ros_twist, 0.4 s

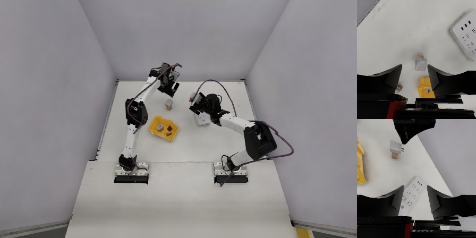R 390 -103 169, 71 57 -42, 71 -54 46, 71. L 498 94 148, 40 -23 -89, -55 -84 -3, 80. Camera -184 18 974, 49 0 -87, 0 -100 0

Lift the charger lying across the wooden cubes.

right_twist: {linear: {x: 0.029, y: 0.052, z: 0.005}, angular: {x: -0.17, y: -0.10, z: 0.28}}
right_gripper: {position: 0.070}
left_twist: {linear: {x: -0.006, y: 0.004, z: -0.025}, angular: {x: 0.02, y: 0.06, z: 0.01}}
left_gripper: {position: 0.079}
